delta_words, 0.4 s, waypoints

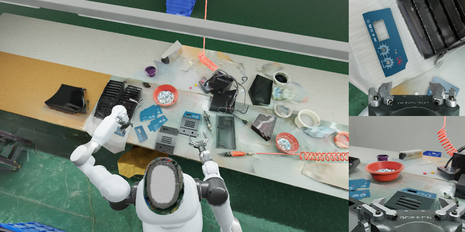R 155 1253 513, -21 27 94, 97 -2 23, 102. L -382 1357 583, -4 100 1, 67 2 74, 75. Camera 1408, 0 88 47, 100 1 0

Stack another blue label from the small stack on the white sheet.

L right 81 down 11 near 9 tipnear 1 cw 17 tipright 1 open 1
